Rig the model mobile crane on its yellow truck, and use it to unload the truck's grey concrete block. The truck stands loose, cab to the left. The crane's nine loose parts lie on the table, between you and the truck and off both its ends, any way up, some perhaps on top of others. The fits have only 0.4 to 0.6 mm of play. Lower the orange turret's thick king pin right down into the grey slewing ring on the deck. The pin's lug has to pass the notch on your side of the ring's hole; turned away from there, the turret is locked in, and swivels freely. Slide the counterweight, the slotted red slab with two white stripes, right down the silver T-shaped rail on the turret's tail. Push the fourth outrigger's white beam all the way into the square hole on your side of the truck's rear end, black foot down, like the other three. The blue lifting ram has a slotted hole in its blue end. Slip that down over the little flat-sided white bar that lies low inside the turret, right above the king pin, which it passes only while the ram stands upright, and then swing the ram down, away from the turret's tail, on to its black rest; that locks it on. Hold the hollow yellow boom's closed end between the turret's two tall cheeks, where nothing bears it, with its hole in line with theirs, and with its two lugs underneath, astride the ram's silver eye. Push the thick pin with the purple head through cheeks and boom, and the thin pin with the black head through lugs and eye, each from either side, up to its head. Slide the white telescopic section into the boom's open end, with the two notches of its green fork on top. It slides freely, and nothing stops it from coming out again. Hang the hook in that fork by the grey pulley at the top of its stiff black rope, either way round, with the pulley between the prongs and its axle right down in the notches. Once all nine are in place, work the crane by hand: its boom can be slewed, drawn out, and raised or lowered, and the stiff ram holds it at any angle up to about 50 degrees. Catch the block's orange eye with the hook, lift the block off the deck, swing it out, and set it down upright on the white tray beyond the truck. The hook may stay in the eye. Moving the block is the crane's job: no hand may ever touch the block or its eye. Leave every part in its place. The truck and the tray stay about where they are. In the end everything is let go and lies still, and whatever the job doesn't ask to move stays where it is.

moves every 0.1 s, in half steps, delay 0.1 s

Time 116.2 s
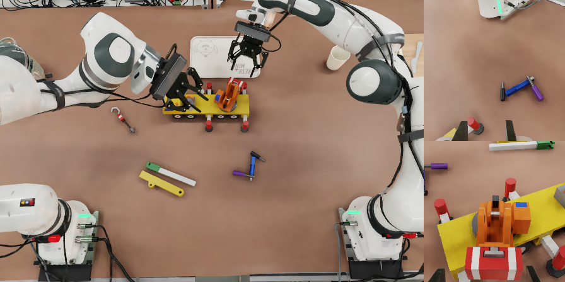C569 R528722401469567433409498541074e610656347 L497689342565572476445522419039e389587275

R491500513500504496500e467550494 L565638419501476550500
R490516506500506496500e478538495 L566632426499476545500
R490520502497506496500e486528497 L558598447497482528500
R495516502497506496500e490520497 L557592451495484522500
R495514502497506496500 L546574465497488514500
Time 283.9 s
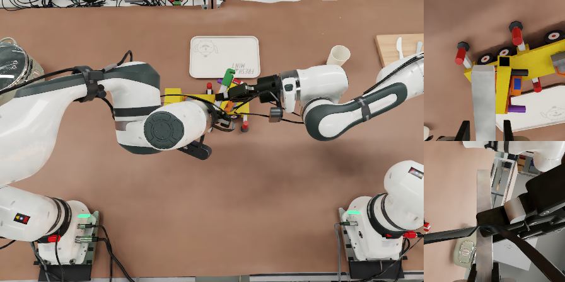C569 R504681351402518492485405473015e671651343 L504684341525582551409502541035e386586260

L457424457487490491500
L442426465475480478500
R501502498493502496490 L428466498456468463500
R500504496487504495490 L419508525441460453500
R495510488467508485490 L419542546429454451500
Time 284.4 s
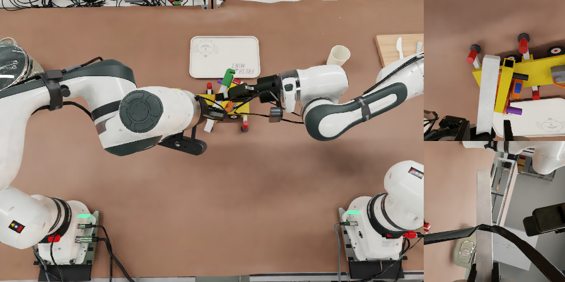C569 R504681351402518492485405474015e671649343 L496673338530587538406522525035e378586255

R492516480452514475490 L426558554424452451500
R488524471435522465490e440348468 L438560553422450454500
R485530465424530455490 L451560551419450457500
R483540464416540449490e407304437 L456560549415450464500
R480542465414546445490 L459558551411452467500
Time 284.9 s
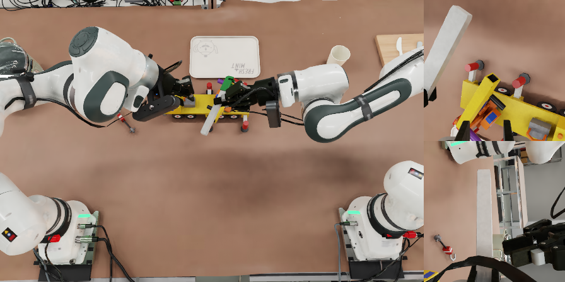C569 R502684346405531492468407520015e665635339 L480684350547588506416547474035e374585265

R483540464419552448490 L466550556409452470500
R487542468421556449490 L468546565408454474500
R489544474422562450490 L469546572407456478500
R490544477424566451490 L469546576407456483500
R488538480429570455490 L477544574415460489500
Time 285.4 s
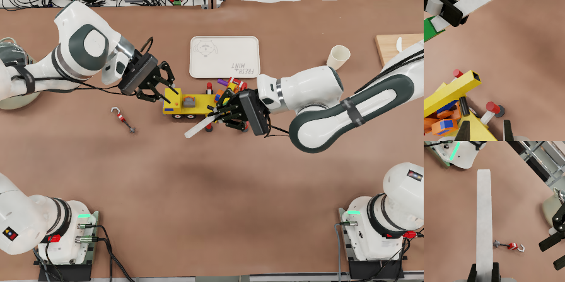C569 R499690337417556496462448576015e648608323 L468693359562574473436527429035e379587281

R483532484432574457490 L485540567422466493500
R477528488436580459490 L500528552442474494500
R474524489440584459490 L511516540458480494500
R472520490445588462490 L520504526474486493500
R472516490450592462490e381462315 L521494516485490494500
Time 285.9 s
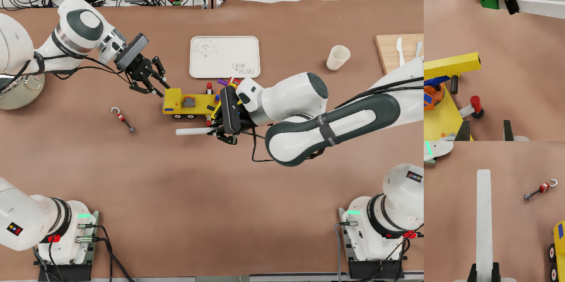C569 R498698329434575500499499600015e631592300 L463701367567561457446499416035e387592298

R474514493460586465490e401482348 L521488511492492494500
R482514504471570473490 L519486508495492493500
R486520506469576472490 L517488507495492493500
R486516506468582474490 L517488507495492493500
R483500507475566482490 L513492505496494495500
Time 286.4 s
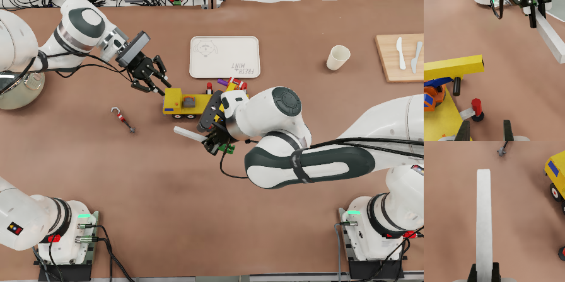C569 R495704323453588509547516587015e616589277 L464699368568559457448498415035e388593300

R478496499475576482490e448514432 L507498504
R474498493476586481490e431524404 L504500502
R466500487480596478490
R458500485486604479490
R456502486493606478490
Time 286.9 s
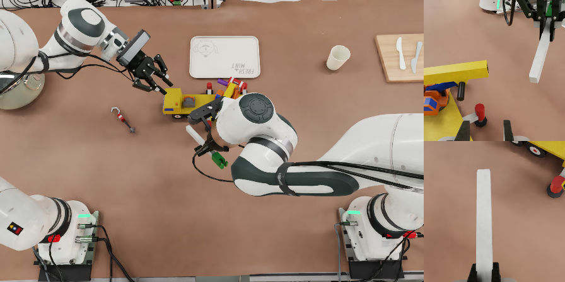C569 R495708318473596510587521544015e607593265 L465699368570557457450497414035e388593300

R457504486500606479490
R459502487505606482490
R473500513507586486490
R485496537509566491490
R494488554506540497490
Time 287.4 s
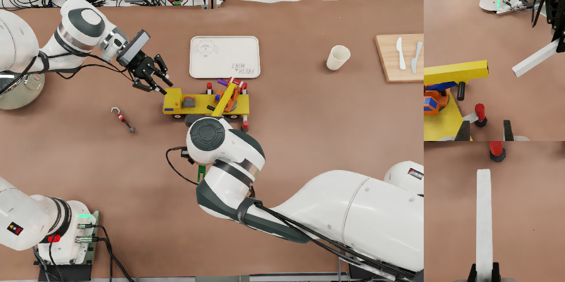C569 R493715314496598519598507484015e593603248 L465699368570557457449497414035e388593301

R499480558504522502490
R494472542500510504490
R489466521497506505490e503492515
R483466507497502505490e505490512
R482466500497500505490
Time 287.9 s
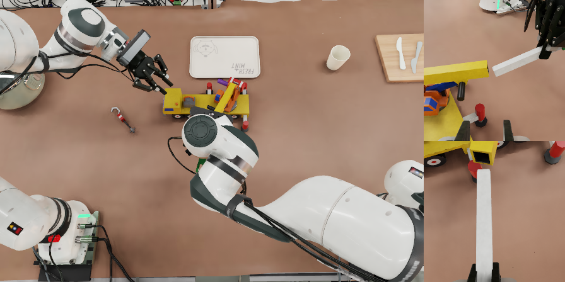C569 R495716322499598522597506475015e588607245 L465699368570557457449497414035e388593301

R481466497497500505490
R483468498497500505490
R485470499
R494478499
R499486497
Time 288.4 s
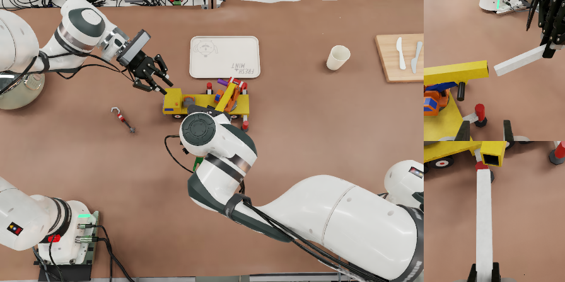C569 R492713322498597522597508475015e588607245 L465699368570557457449497414035e388593301

R503494495
R503500495
R504502497
R504504497
R504506500
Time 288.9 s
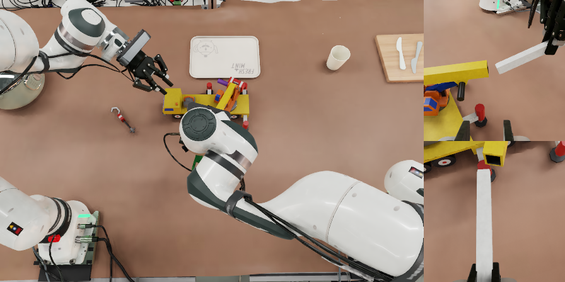C569 R492712322497598520596508474015e589606246 L465699368570557457449497414035e388593301

R504506500
R503504499
R503504499
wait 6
R503500506
R509502509
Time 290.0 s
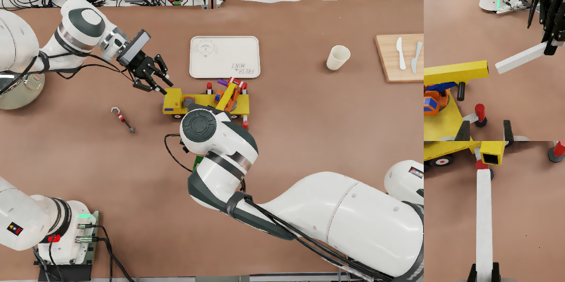C569 R493712322497598521596508475015e589606246 L465699368570557457449497414035e388593301

R511502513
R513502514502500501490
R510500515
R509498514
R508496511
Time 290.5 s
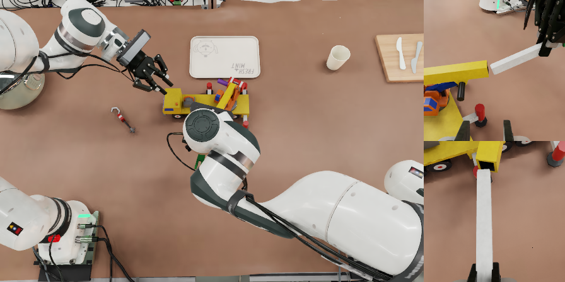C569 R495713324497597522596508474015e589606246 L465699368570557457449497414035e388593301

R507494508
R508492506
R509490505
R507490504500500500490
R505492503501502498490
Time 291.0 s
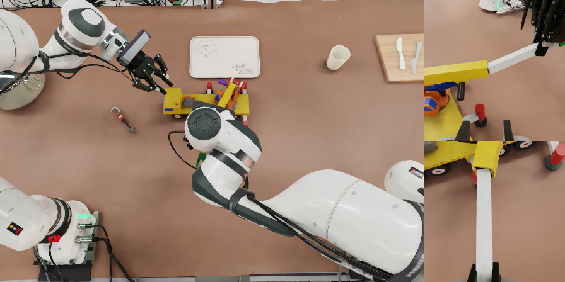C569 R496713325498597522596508474015e589606246 L465699368570557457449497414035e388593301

R498498504505508496490
R492506507507514490490
R485512510512520486490
R478516516516524483490
R479516523516520486490
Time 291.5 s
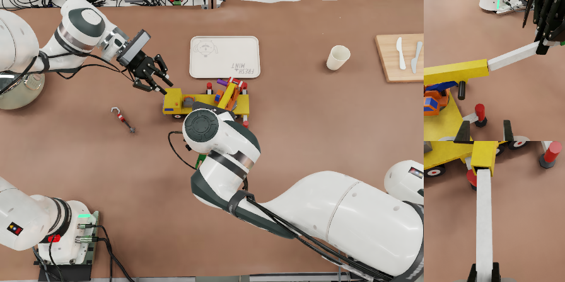C569 R495713323501597523595506468015e588607245 L465699368570557457449497414035e388593301

R479520532516518486490
R482522534516516486490
R482522534516518486490
R484518530514516487490
R486518531514516487490
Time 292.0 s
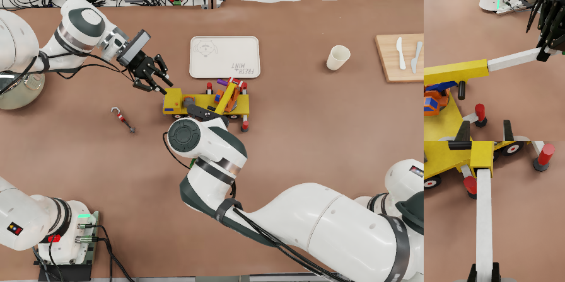C569 R493715325508595529592504461015e583613243 L465699368570557457449497414035e388593301

R488518532514516487490
R489518530513514489490
R491518529510510489490
R495516527509508491490
R499514524506506492490
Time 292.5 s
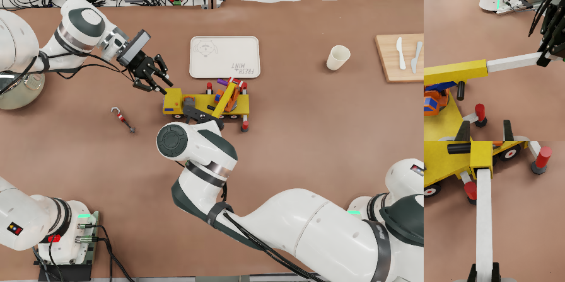C569 R491716326512594532590503456015e579618242 L465699368570557457449497414035e388593301

R501514523506506492490
R501512523506506492490
R501512523506504494490
R502512522506504494490
R505510521505502496490
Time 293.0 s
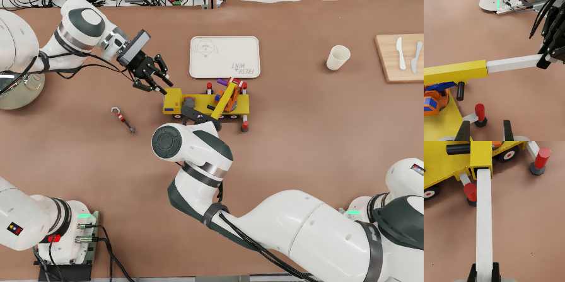C569 R490717327515593533589501454015e578620242 L465699368570557457449497414035e388593301

R505506521
R506504519
R507502517
R507500517
R508500515
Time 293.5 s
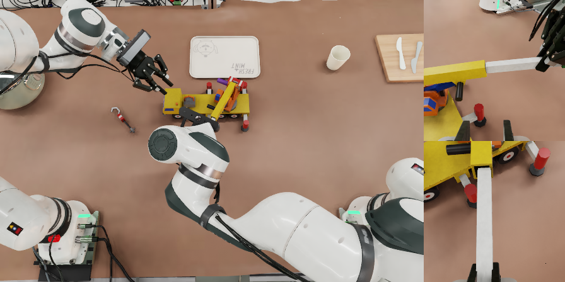C569 R490718327517593534589501454015e576622242 L465699368570557457449497414035e388593301

R506500514
R506500510
R503500506
hold
R497500489
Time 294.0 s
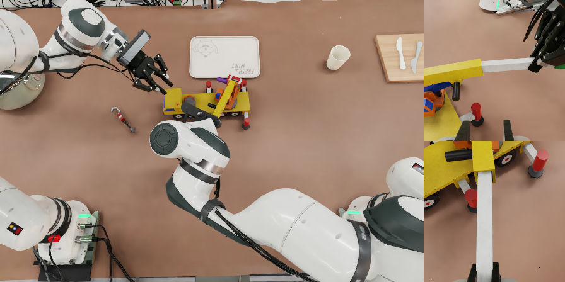C569 R492718332518592534588501453015e575622243 L465699368570557457449497414035e388593301

R492498480
R492498480
R495498479
R495498479
R498498483
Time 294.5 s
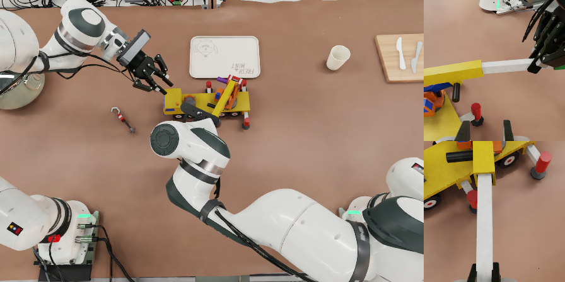C569 R491718330517592535589501454015e575622242 L465699368570557457449497414035e388593301

R500498491
R502498496
hold
hold
hold
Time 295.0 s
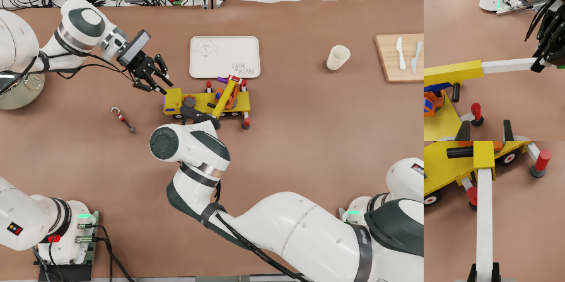C569 R491718330517592535589501455015e576622241 L465699368570557457449497414035e388593301

hold
R500500496
R499500497
R504496505496498503490
R511494513494496503490
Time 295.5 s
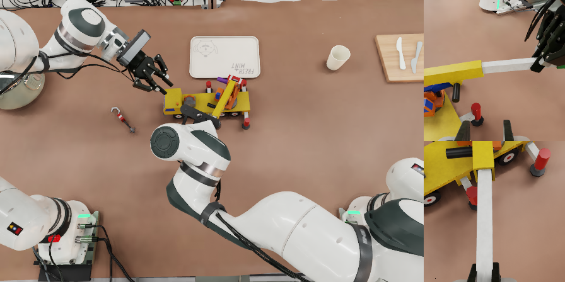C569 R491718329516592535589501454015e576622242 L465699368570558457449497414035e388593301

R516496522494496503490
R520498526494494503490
R518500530495494502490
R518502534
R520506543
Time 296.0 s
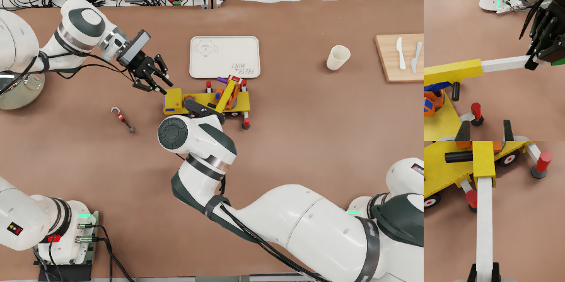C569 R493717332513594532590502456015e578619243 L465699368570558457449497414035e388593301

R523508551
R524510558
R527512564
R529512570
R531514573
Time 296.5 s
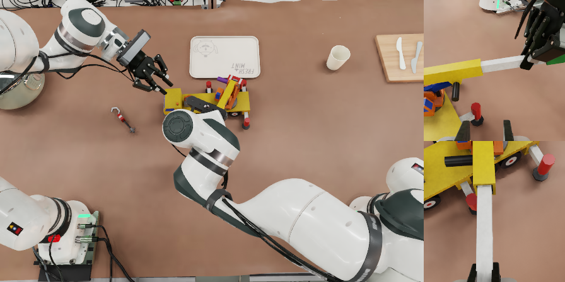C569 R495717335512594531590502457015e578618245 L465699368570558457449497414035e388593301

R531514573
R525512561
R513508539
R507508529
R504508522
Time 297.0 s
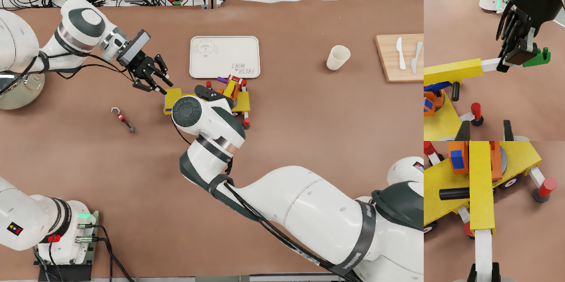C569 R500719344513594531589502455015e576618248 L465699368570558457449497414035e388593301

R505508525
R505508525
R504508527
R504508527
R502506522
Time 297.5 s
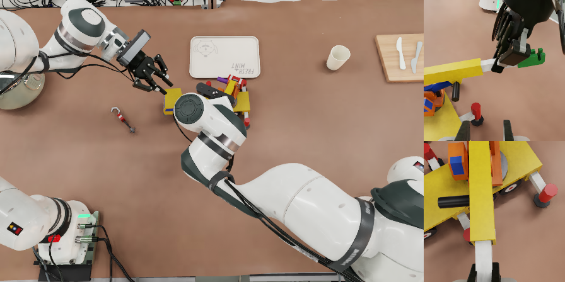C569 R501719346513594531589502455015e576618249 L465699368570558457449497414035e388593301

R500506518
R498506512
R498506512
R498506512
R498506512
R496504512
R495502509
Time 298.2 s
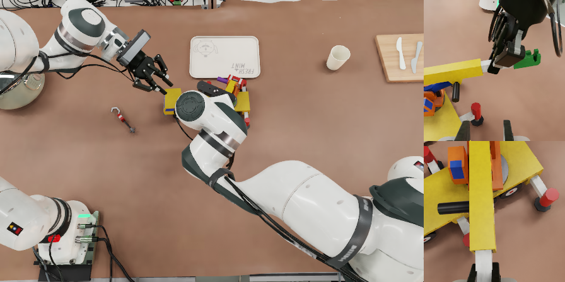C569 R501720348513594531590502456015e576618250 L465699368570558457449497414035e388593301

R495500504
R495498502
R495498502
R495498502
R495498502
R495498502
R496498503
R496498503
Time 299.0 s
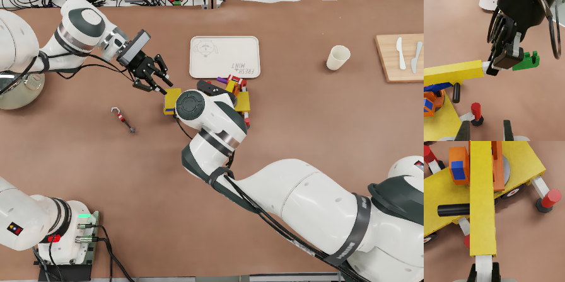C569 R501720348513594531590502456015e575618250 L465699368570558457449497414035e388593301

hold
hold
hold
hold
hold
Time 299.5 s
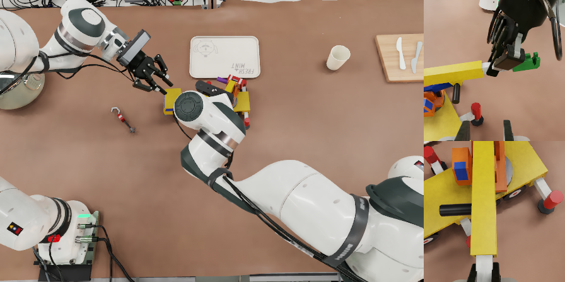C569 R500720349514594532590502457015e575619250 L465699368570558457449497414035e388593301

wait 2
R503500499
R504500497499500502490
R504500497499500502514
R504500497499500502511
R504500497499500502511
R504500497
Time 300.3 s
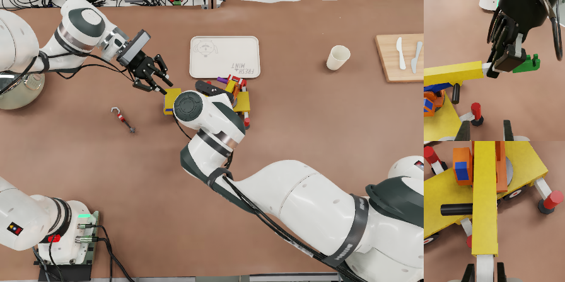C569 R500720349514594532590502457026e575619250 L465699368570558457449497414035e388593301

R505500498
R505502498
R505502498
R505502496
R505502496
R505502496
R503502495
R500490491 L491504500504500505500
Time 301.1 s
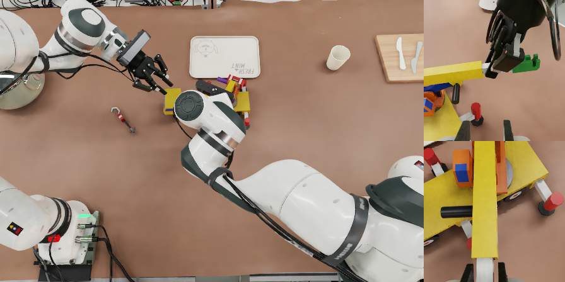C569 R501720349514594533590502457025e575619250 L465699368570558457449497414035e388593300

R498480487 L480508499509500509500
R493452478 L454518498523504521500
R493430471 L430522492532504533500
R494410468 L397526482545508547500
R495400470 L373528471553508558500
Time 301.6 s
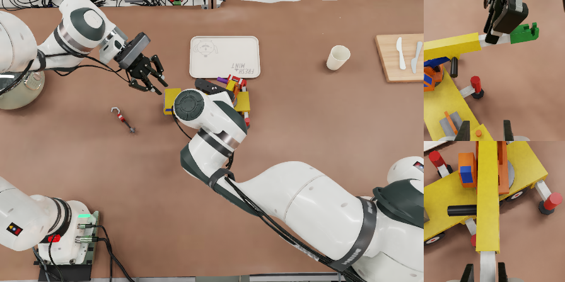C569 R500713347512594533591503458025e577617248 L456706371556575465446501416035e386591296

R496414478 L357530463558512565500
R497432485 L352532458559512568500
R498460490 L351536457558514569500
R498478495499506497500 L352540458557516568500
R500488496500506496500 L368538462549514562500
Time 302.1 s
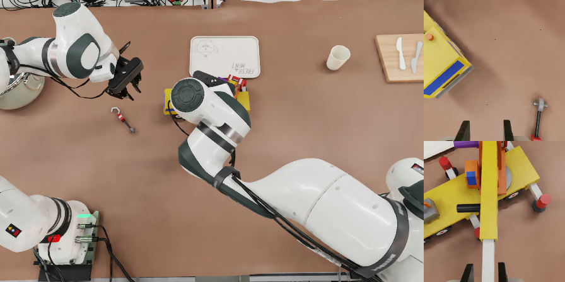C569 R499702344511594531591503459025e582612248 L428714370509600497435504425035e378586280

R499490497502506496500 L380536466540512553500
R496488498502506496500 L410526473528508537500
R496488498502506496500 L433516478520504526500
R496490498 L457506484510500515500
R496494500 L471500487507498508500
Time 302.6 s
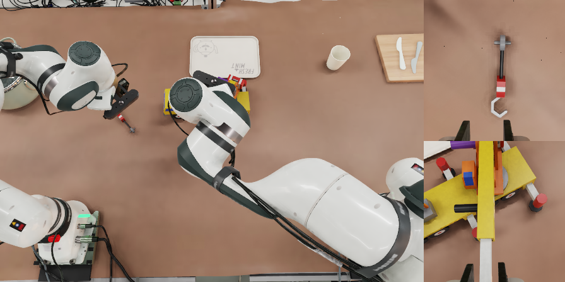C569 R499701344513594531590502457025e582612248 L413720367483597517428500430035e376585272

R496498503 L480496487
R497502505 L483494489
R499504506 L484494487
R498504504 L484496487
L484496487
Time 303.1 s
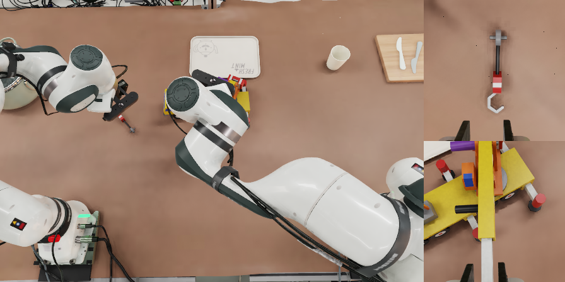C569 R499700344513594531590502456025e581612249 L412720367482597518429499430035e376585271

L489496490
L494496494
hold
hold
L503502504
